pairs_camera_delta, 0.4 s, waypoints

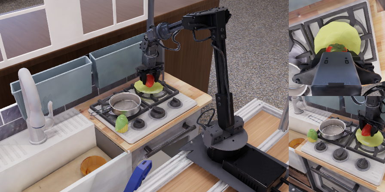R 16 -57 1080, -5 78 63, 91 -23 35, 37. Camera 626, 0 -83 -56

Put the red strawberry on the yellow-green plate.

position x=-2 y=+10 z=+9 rotation rx=+0.5 ry=+0.3 rz=-0.2 grip=+19
